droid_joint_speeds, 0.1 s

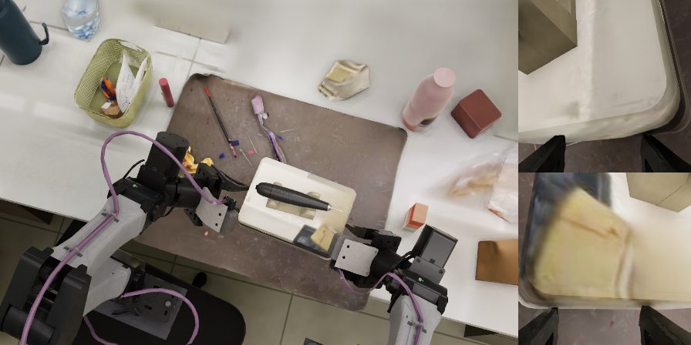R joints -6 66 29 -32 -47 -98, 224 -129 103, 32 71 -63, 89 0 45, 48. L joints -4 64 21 -10 48 85, 226 87 100, 34 -77 -54, -84 1 -55, 44. Camera -32 -49 1208, 28 10 -96, 37 -93 1

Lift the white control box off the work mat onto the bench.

[0.37, 0.39, 0.25, 0.59, 0.17, 0.45, 0.46, 0.20, 0.45, 0.40, -0.11, 0.15, 0.31, 0.52]
